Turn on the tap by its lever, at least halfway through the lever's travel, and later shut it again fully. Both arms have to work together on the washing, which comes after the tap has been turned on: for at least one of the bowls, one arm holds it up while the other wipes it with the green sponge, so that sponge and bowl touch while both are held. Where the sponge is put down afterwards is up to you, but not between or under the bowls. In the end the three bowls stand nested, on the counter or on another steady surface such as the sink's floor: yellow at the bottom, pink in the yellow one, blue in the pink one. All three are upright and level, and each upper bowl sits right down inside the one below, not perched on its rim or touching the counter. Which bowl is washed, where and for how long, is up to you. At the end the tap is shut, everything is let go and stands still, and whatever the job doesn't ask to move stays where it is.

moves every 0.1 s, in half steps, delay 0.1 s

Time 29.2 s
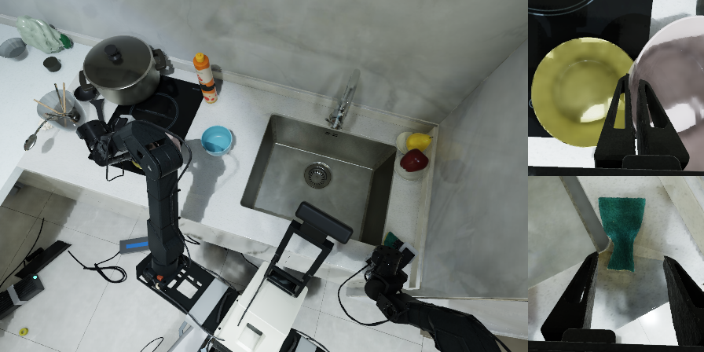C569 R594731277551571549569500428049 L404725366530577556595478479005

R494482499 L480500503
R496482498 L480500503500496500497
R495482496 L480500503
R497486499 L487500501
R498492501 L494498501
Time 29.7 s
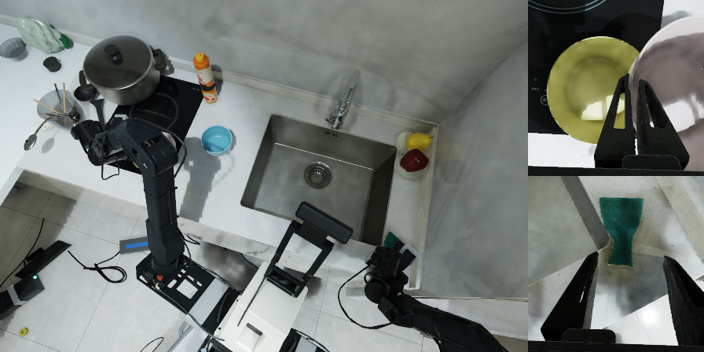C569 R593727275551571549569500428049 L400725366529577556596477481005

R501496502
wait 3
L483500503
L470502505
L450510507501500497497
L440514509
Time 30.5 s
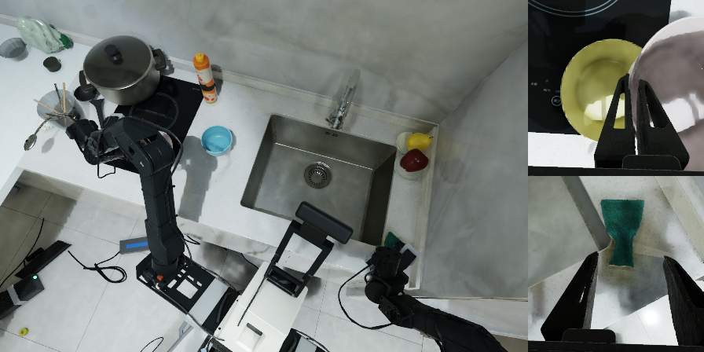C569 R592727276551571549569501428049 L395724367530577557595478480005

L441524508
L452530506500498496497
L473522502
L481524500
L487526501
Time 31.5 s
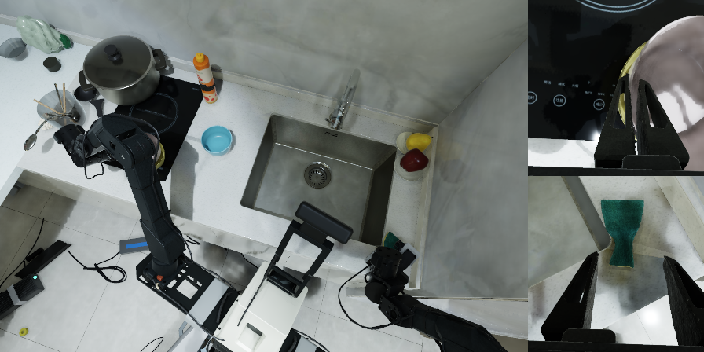C569 R593727276551571549569501428049 L384733369530576558595477480005

L503522498
L503520498
L503514498
L503510498
L504506500
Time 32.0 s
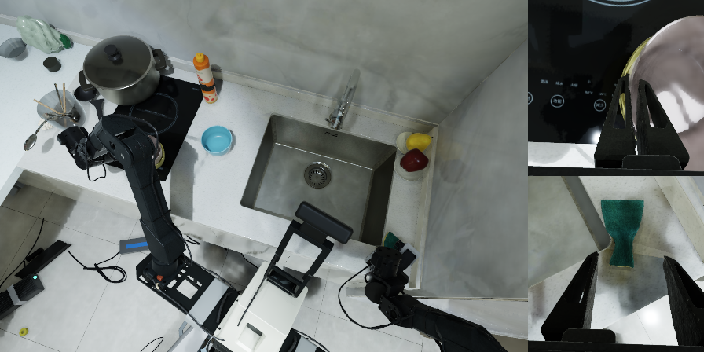C569 R593727276551571549569501428049 L384736369531576558595477480005

L503506498
L503506498
L502504499
L503504501
hold
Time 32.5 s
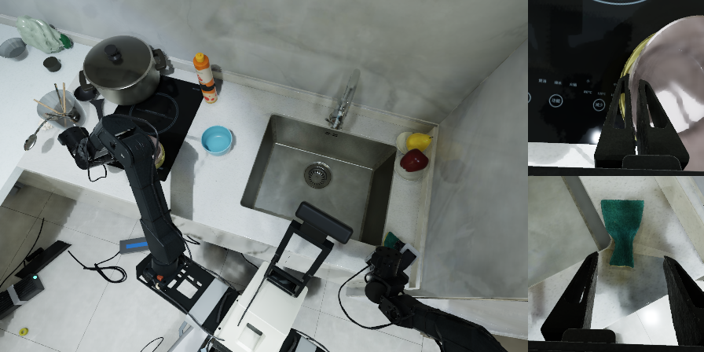C569 R593727276551571549569501428049 L385736369531576558595476480005

hold
hold
hold
L500500500500500500521
L500500500500500500521
L500500500500500500515
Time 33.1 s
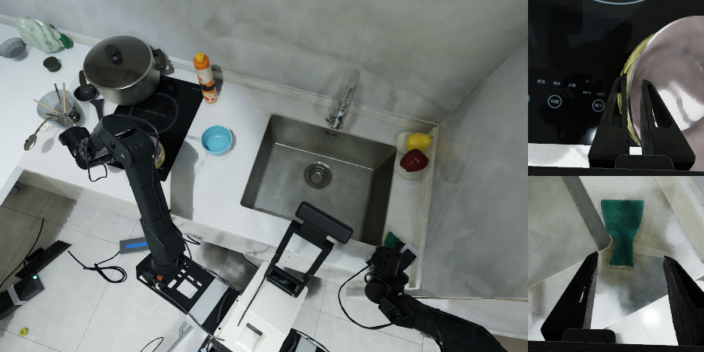C569 R593727276551571549569501428049 L385737369531576557595476480016

hold
hold
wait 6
L500484500
L500470500
L502452503
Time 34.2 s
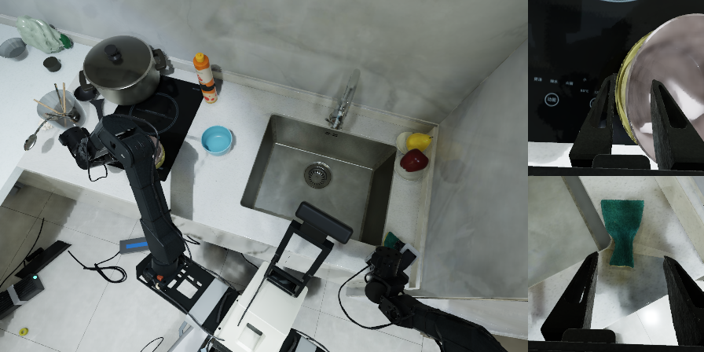C569 R593727276551571549569501428049 L385736368531576557595475481024

L507442507
L529454513503502505507
L547470515504504507507
L564486517505506509508
L572494517504506507505
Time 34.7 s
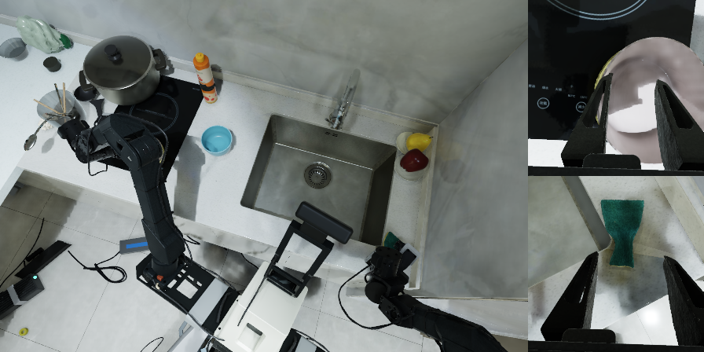C569 R593727276551571549569501428049 L392728371530576557595477482033

L576494516504508507500
L576494516505508509500
L576494516505508509500
L576494516504508507500
L576494516504508507500
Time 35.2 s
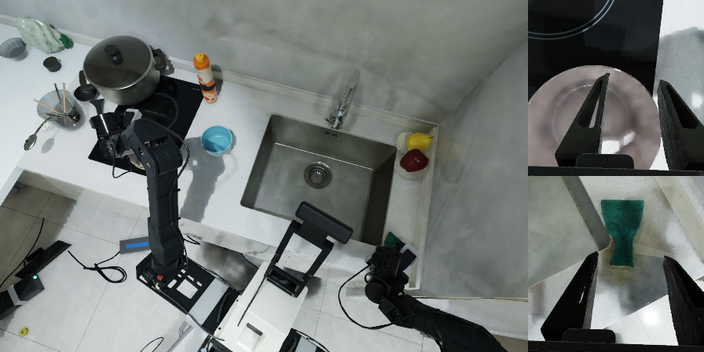C569 R593727276551571549569501428049 L407729374528577558596481479035

L575494515506506506500
L575496515505506504500
L575496515503508505500
L574496517503508505500
L574496517505506504500
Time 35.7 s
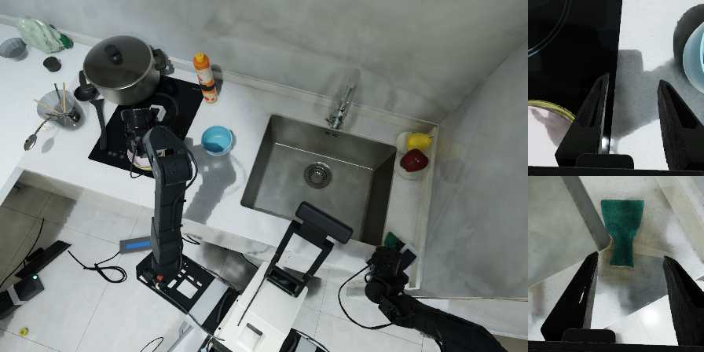C569 R593727276551571549569501428049 L425729379526577558596486476035

L569496513505506504500
L560496510504506502500
L549496510504504502500
L529496505
L525496506
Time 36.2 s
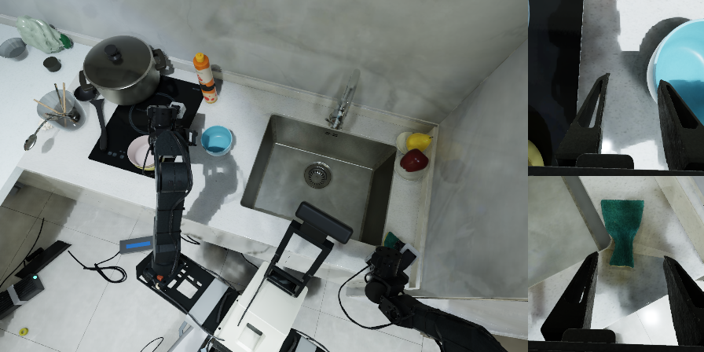C569 R593727276551571549569501428049 L437730381525577559596489473035

L522498505501502502500
L525498506
L520496506
L519494507
L518494506501502502500
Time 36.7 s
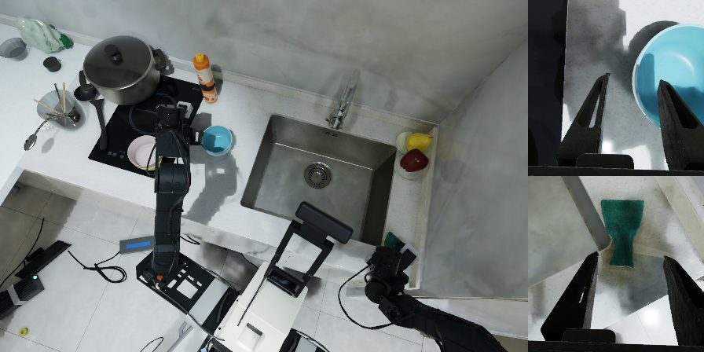C569 R593727276551571549569501428049 L442730382525577559596490473035

L518496506
L516496507
L510496505
L505496504
L501496502
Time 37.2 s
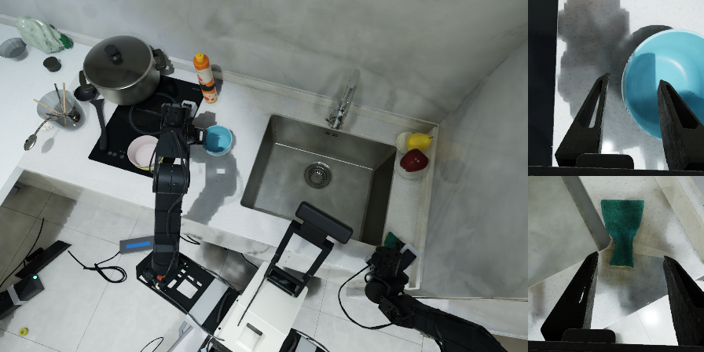C569 R593727276551571549569501428049 L444730382525577559595491472035

L501496502
L501496502
L499496503
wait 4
L501510502
L502522503
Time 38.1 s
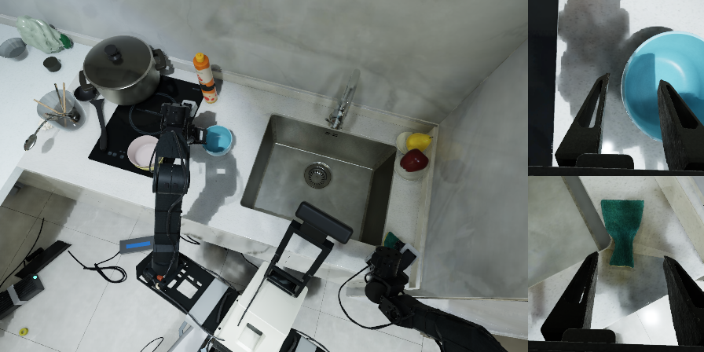C569 R593727276551571549569501428049 L444730383525577559595491472035

L504540502
L502556499
L500558496
L500552496
L499538494
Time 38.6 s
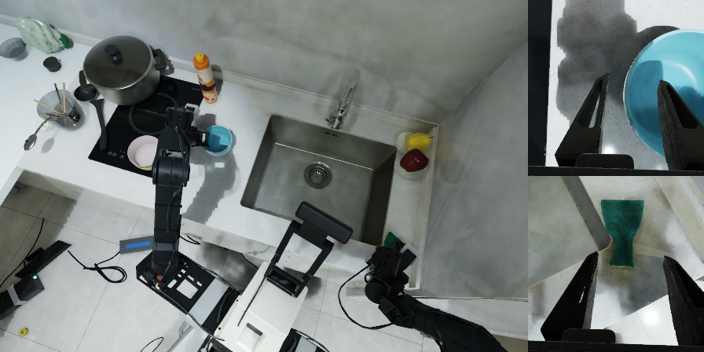C569 R593727276551571549569501428049 L445738384525576560595492471035

L499526494
L500516496498500501466
L501510497500500500466
L501506497500500500480
L500506496
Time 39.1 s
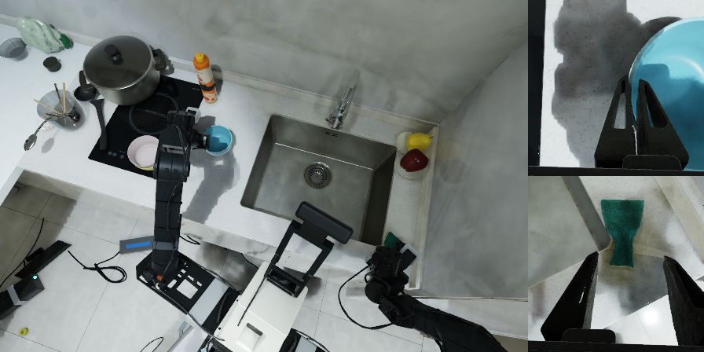C569 R593727276551571549569501428049 L445740384525576560595492471004

L500506496
L500506496
L501484497
L501464497
L499440498
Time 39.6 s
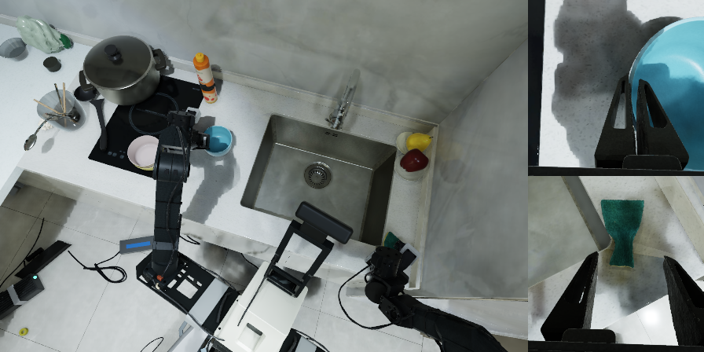C569 R593727276551571549569501428049 L445740383524577559596491472004

L500418507
L501434513507502500497
L502460511507502500497
L501484506
L499494503
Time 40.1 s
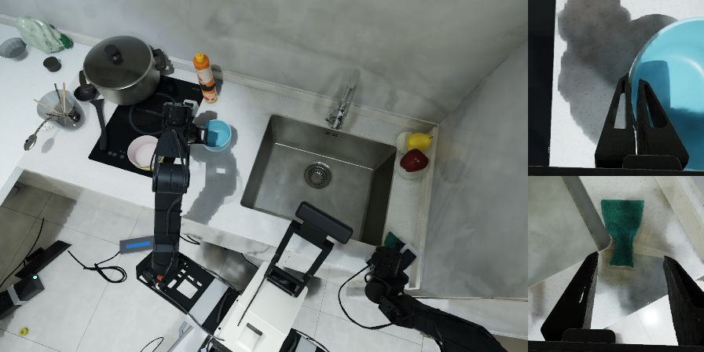C569 R593727276551571549569501428049 L445730383525577559596491472004

L499494503
L499494503
L499494503
L499496503
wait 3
L487494494
L473490491
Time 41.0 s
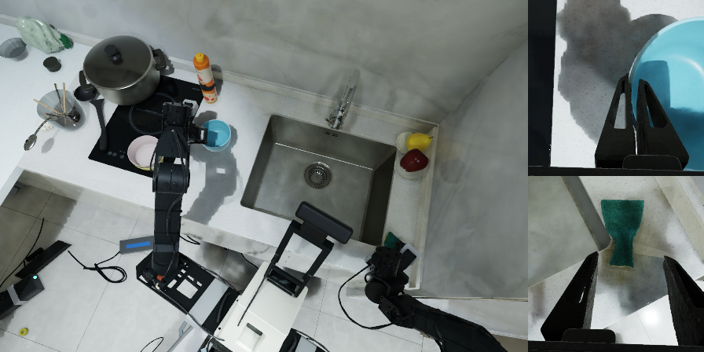C569 R593727276551571549569501428049 L445729383525577559595491471004

L454484483501502502497
L443484476
L434484473500500500497
L434484473
L433484476498498501497
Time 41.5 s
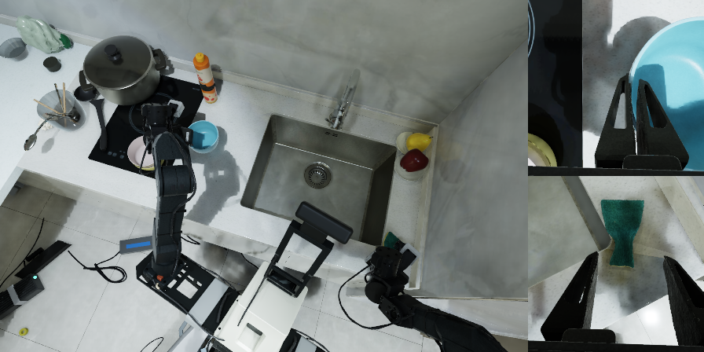C569 R593727276551571549569501428049 L434725379528576559594491467004

L435486475498500501497
L434484477
L432484478500498500497
L432486478
L431486477497498499497
